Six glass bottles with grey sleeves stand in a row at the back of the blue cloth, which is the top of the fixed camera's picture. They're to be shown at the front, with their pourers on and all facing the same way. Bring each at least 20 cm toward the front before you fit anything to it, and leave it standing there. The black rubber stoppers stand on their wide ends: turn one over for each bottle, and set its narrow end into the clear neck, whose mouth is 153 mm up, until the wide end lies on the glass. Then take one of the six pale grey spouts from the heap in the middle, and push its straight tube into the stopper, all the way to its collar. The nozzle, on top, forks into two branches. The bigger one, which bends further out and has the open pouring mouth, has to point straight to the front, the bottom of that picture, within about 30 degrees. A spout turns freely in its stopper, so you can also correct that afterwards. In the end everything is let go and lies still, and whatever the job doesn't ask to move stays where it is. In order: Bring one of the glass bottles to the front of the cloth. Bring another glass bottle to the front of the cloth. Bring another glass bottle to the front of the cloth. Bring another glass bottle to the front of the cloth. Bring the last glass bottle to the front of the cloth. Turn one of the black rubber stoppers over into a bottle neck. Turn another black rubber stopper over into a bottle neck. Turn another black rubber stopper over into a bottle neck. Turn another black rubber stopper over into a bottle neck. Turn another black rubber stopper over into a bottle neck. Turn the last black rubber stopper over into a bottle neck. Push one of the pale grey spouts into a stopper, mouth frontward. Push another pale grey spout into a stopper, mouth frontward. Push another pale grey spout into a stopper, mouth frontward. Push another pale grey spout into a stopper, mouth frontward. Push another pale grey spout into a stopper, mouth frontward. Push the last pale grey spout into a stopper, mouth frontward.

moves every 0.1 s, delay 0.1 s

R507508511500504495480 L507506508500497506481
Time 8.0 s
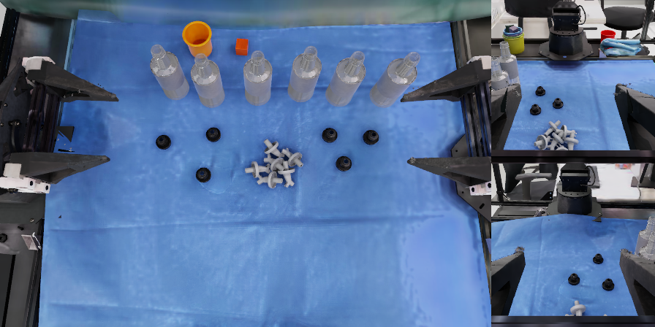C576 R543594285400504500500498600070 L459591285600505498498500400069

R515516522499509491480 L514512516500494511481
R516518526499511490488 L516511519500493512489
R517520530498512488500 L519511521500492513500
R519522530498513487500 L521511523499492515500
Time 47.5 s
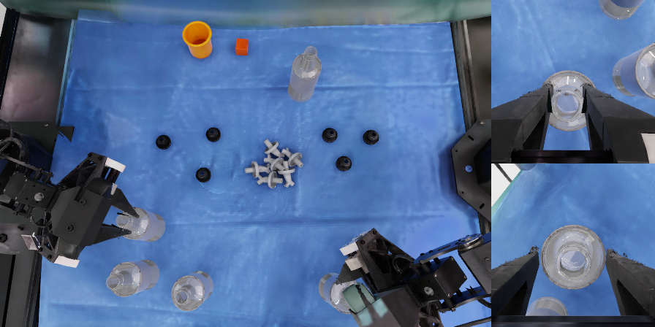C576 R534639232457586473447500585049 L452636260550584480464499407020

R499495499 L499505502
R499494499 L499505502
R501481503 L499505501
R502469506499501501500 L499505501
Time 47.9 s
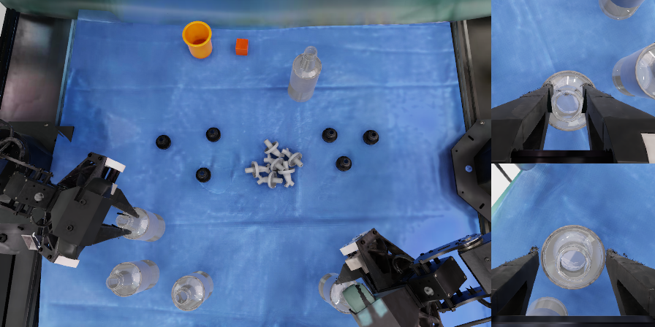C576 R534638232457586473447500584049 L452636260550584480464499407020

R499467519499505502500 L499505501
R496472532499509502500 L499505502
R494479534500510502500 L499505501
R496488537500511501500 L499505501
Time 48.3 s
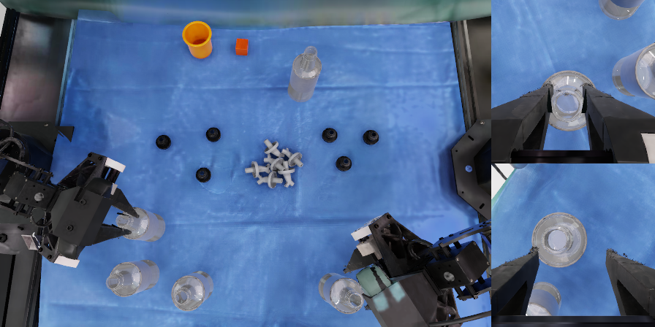C576 R534629240454586476452499588049 L452636260550584480464499407020

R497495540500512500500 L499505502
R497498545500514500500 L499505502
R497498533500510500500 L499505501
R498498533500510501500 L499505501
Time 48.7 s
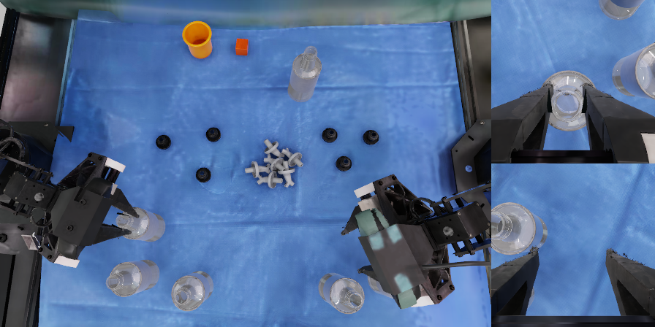C576 R533627253451585482464499593049 L452636260550584480464499407020

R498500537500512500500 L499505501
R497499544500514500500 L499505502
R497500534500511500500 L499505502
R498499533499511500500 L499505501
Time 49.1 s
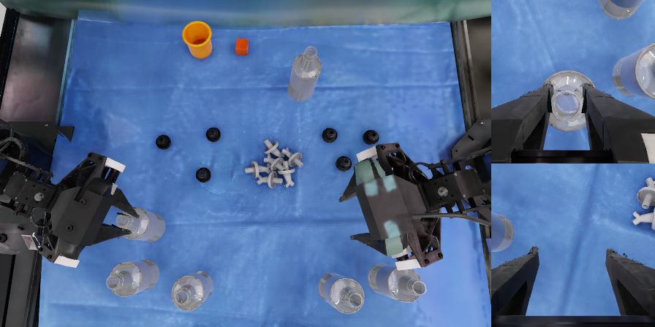C576 R532627265449585488476499597049 L452636260550584480464499407020

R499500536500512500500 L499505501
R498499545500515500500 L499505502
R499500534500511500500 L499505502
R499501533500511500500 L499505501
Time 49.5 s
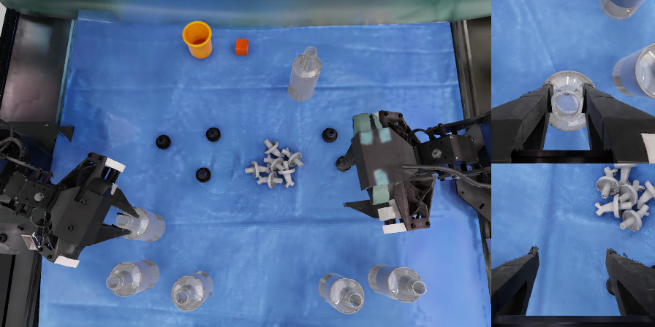C576 R531627277447585495489499599049 L452636260550584480464499407020

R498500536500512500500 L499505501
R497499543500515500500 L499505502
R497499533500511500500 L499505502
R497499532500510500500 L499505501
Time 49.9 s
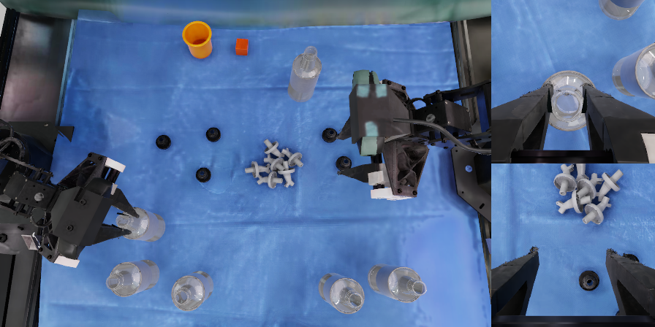C576 R531627289448585503503499600049 L452636260550584480464499407020

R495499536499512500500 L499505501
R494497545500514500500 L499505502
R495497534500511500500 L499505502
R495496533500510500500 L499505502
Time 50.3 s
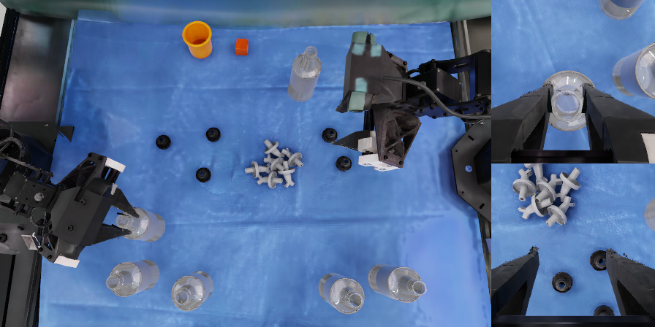C576 R530627301449585509516499599049 L452636260550584480464499407020

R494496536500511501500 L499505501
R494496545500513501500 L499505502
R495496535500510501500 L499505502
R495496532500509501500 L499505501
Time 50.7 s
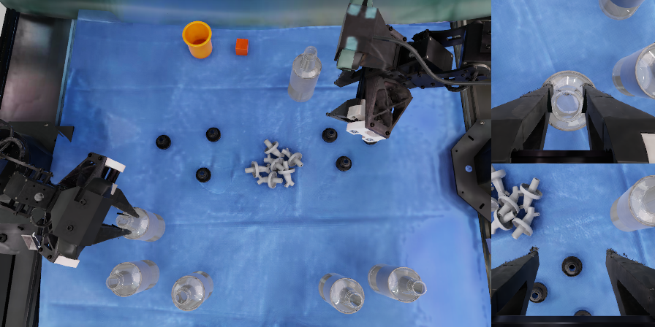C576 R529627313451586515528499596049 L452636260550584480464499407020

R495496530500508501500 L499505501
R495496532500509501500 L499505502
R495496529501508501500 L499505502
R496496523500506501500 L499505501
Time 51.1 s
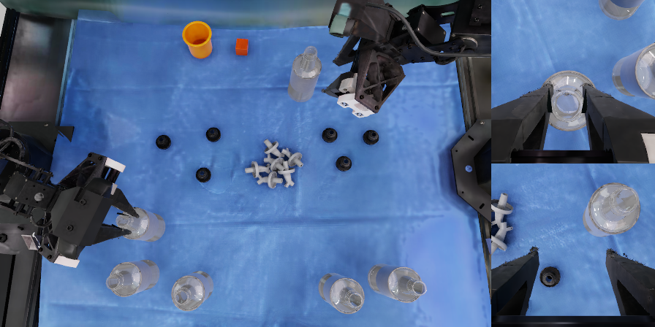C576 R529627321452586519535499594049 L452636260550584480464499407020

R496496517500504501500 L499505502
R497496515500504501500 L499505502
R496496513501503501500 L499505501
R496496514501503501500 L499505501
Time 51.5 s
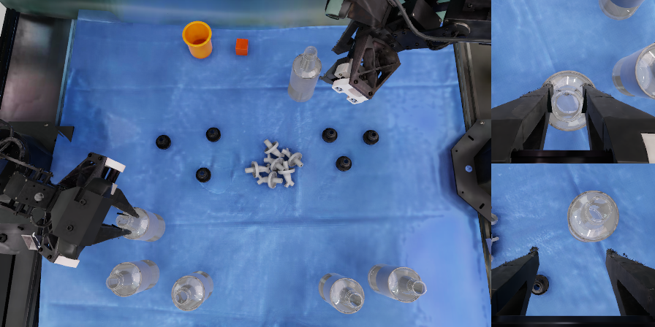C576 R529627325453586521539499592049 L452636260550584480464499407020

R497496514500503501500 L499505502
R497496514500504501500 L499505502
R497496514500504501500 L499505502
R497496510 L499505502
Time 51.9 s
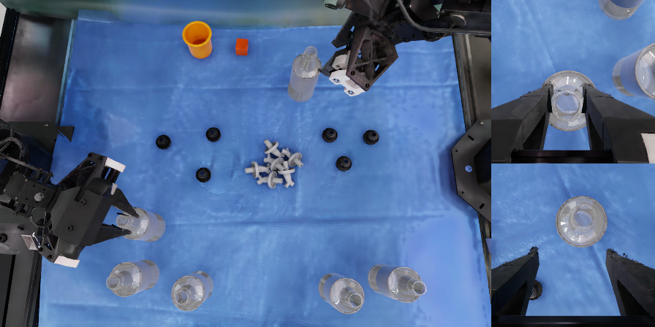C576 R528627328453586522541499591049 L452636260550584480464499407020

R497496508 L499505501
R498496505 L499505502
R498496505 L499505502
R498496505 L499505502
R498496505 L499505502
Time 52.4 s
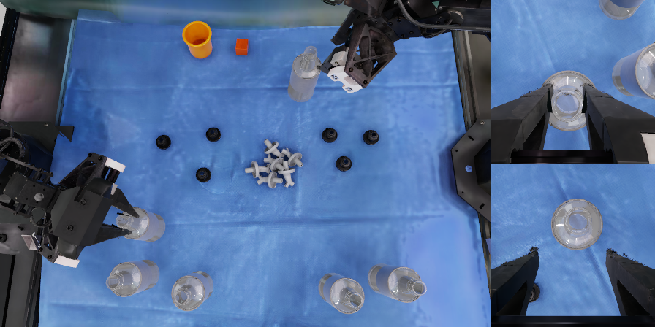C576 R528627329454586522542499591049 L452636260550584480464499407020

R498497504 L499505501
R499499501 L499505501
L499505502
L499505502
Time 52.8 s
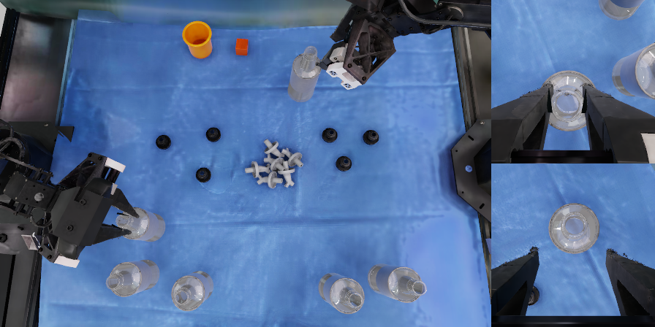C576 R528626330453585523543499590049 L452636260550584480464499407020

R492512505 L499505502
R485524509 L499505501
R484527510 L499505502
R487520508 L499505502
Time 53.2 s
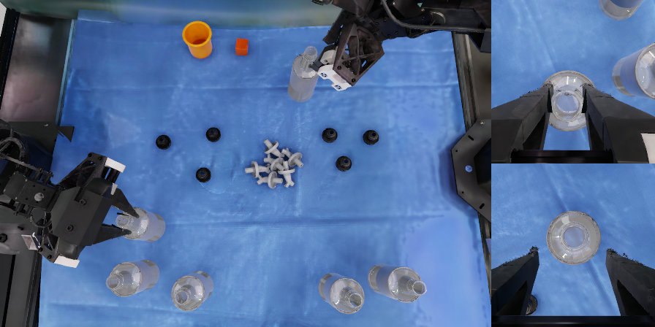C576 R523633332454586523543499590049 L452636260550584480464499407020

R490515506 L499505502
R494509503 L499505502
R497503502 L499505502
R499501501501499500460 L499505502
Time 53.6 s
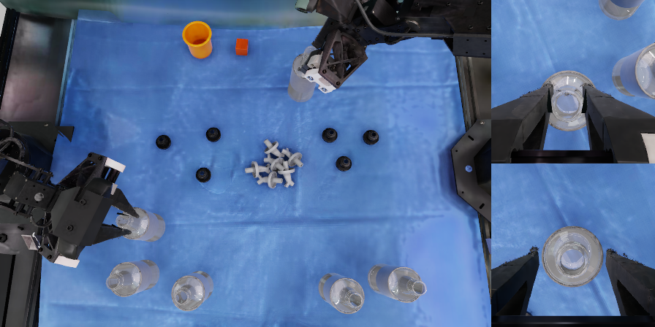C576 R522637333454586523543499590049 L452636260550584480464499407020

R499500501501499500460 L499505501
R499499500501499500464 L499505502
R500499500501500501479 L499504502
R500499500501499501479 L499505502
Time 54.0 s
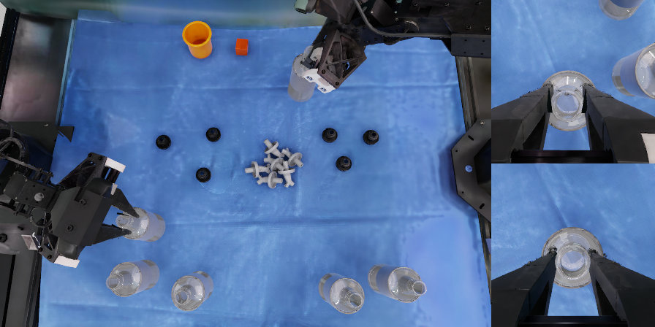C576 R521637334454586523543499590022 L452636260550584480464499407020

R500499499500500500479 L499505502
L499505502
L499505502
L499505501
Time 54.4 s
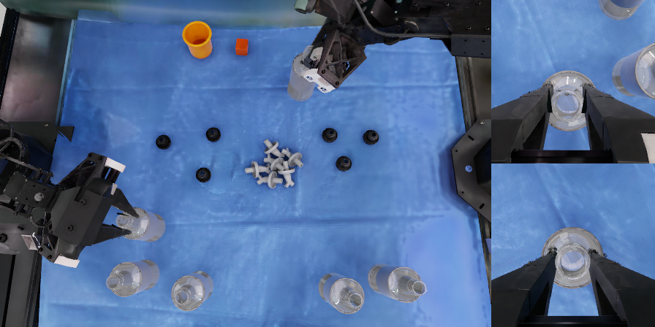C576 R521637334454586523543499590022 L452636260550584480464499407020

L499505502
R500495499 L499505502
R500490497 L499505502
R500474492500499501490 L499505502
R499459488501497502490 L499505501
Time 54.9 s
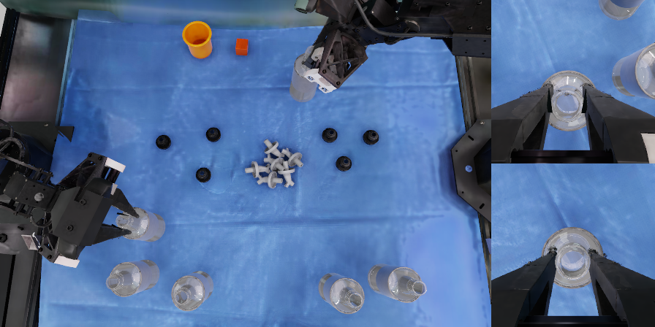C576 R523635333455587523544499590022 L452636260550584480464499407020

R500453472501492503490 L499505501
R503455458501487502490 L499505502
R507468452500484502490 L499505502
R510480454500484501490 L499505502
